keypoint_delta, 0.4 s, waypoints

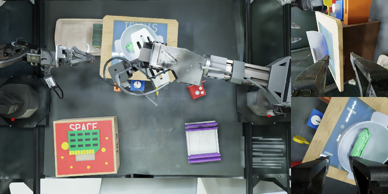R 20 657 132, -7 99 16, -42 -17 89, 31. L -174 731 148, 94 34 -6, -34 94 3, 36. Camera 886, 2 100 3, 100 -2 0

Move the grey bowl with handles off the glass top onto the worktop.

R498536506498499503501500495 L500500500502495501499504501
